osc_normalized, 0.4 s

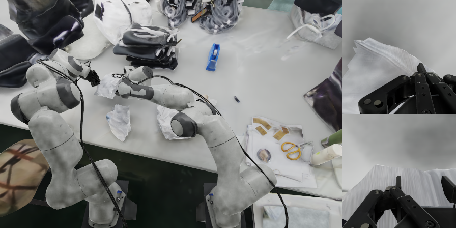R 639 343 85, 18 67 -72, -96 27 0, 62. L 677 456 91, 17 -42 -89, 96 28 5, 0. Camera -129 -22 1104, 50 1 -87, 3 -100 1

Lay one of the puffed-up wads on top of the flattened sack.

[-0.063, -0.294, 0.264, 0.004, 0.005, 0.067, -0.40, -0.058, -0.260, 0.256, 0.013, -0.010, 0.070, 1.00]
